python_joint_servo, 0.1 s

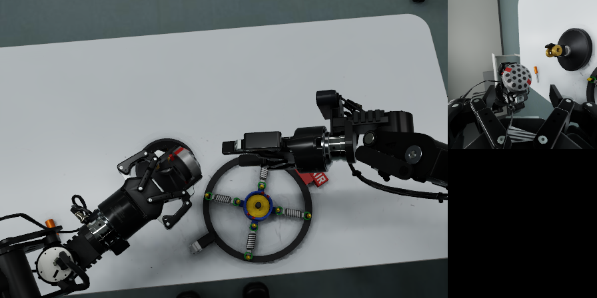R joints 89 -29 -39 80 -12 30 36, 388 -30 227, 16 92 -35, -5 -35 -94, 82. L joints -64 37 28 -96 -64 -47 -15, 387 51 210, 55 -83 -8, 83 55 10, 64. Camera 159 14 1044, 28 -4 -96, -13 -99 0
right.servo_j([1.553, -0.510, -0.681, 1.390, -0.205, 0.523, 0.635])
right.gripper.move(0.082)
left.servo_j([-1.117, 0.650, 0.485, -1.675, -1.110, -0.813, -0.264])
left.gripper.move(0.064)

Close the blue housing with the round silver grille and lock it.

right.servo_j([1.503, -0.484, -0.662, 1.328, -0.275, 0.529, 0.721])
left.servo_j([-1.033, 0.568, 0.448, -1.593, -1.021, -0.908, -0.336])
left.gripper.move(0.022)
